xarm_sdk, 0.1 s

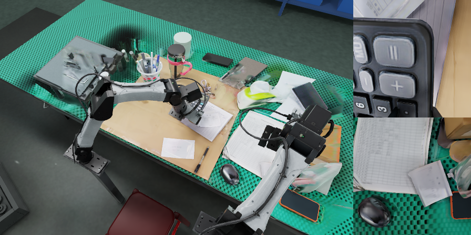R 273 -373 308, 48 -1 -88, -1 -100 0, 98. L 370 25 101, 36 -2 -93, -93 9 -36, 21. Camera -176 -231 958, 49 26 -83, 47 -88 0
right.set_servo_cartesian([273.2, -373.1, 308.3, 179.8, -28.6, -0.5])
right.set_gripper_position(850)
left.set_servo_cartesian([370.1, 25.0, 100.7, -158.9, 0.8, -95.2])
left.set_gripper_position(180)

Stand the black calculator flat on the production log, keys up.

right.set_servo_cartesian([273.2, -373.1, 308.4, 179.8, -28.6, -0.5])
left.set_servo_cartesian([376.0, 12.2, 74.5, -161.4, 0.6, -99.4])
left.set_gripper_position(76)
